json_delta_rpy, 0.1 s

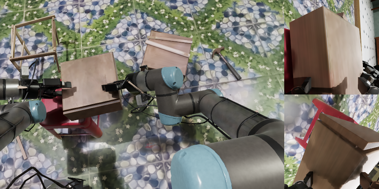R 458 125 387, 16 78 -60, -51 58 63, 88. L 430 295 401, 24 -80 -55, 8 -55 83, 88. Camera 124 -25 1156, 36 2 -93, 3 -100 -1

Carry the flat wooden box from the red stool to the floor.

{"right": {"position": {"x": -0.8, "y": -2.9, "z": -0.1}, "rotation": {"roll": 0.0, "pitch": 0.0, "yaw": -0.5}}, "left": {"position": {"x": 1.4, "y": -2.3, "z": -0.1}, "rotation": {"roll": 0.0, "pitch": 0.2, "yaw": -0.7}}}
